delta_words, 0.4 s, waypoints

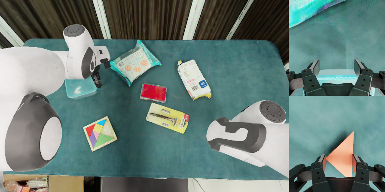R 334 817 176, 0 100 1, 58 1 -82, 45. L -237 808 453, 0 100 -1, 35 0 -94, 61. Camera 849, -1 91 41, 100 1 0

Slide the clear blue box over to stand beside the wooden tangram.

R left 47 up 23 away 1 ccw 7 close 40 L left 33 up 1 away 4 ccw 11
